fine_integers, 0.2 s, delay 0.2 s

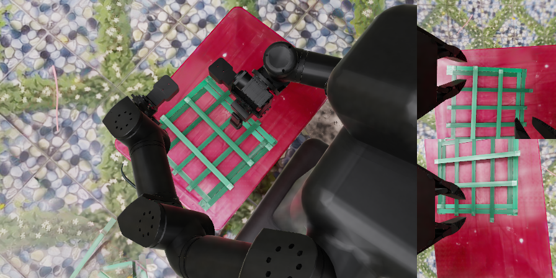R 270 -79 36, 0 1 -100, -16 -99 -1, 50. L 454 92 36, -3 -18 -98, -99 17 0, 50. Camera 141 264 1278, 14 -18 -97, -81 -59 0
26953,-7921,3621,-31261,2451,12,5029,45449,9169,3558,19365,-22903,1760,4972

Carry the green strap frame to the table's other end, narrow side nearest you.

26996,-7960,2941,-31315,2424,-1,4957,45603,9236,2916,19373,-22945,1771,4870
